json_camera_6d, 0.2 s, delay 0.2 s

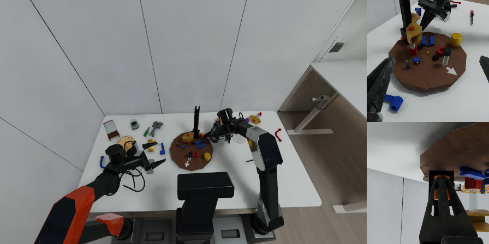R 129 80 916, -63 29 72, -31 76 -58, 0. L -109 135 714, 87 -26 42, 48 67 -56, 91. Camera 831, -2 -62 -79
{"right": {"position": [0.129, 0.080, 0.916], "rotation": [0.712, 0.587, 0.386, -0.312, 0.756, -0.575], "gripper": 0.000}, "left": {"position": [-0.109, 0.135, 0.714], "rotation": [0.136, -0.690, -0.711, 0.481, 0.673, -0.562], "gripper": 0.091}}

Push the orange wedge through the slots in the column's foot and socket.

{"right": {"position": [0.145, 0.086, 0.910], "rotation": [0.705, 0.589, 0.396, -0.304, 0.755, -0.582], "gripper": 0.000}, "left": {"position": [-0.109, 0.135, 0.714], "rotation": [0.136, -0.690, -0.710, 0.481, 0.673, -0.562], "gripper": 0.092}}
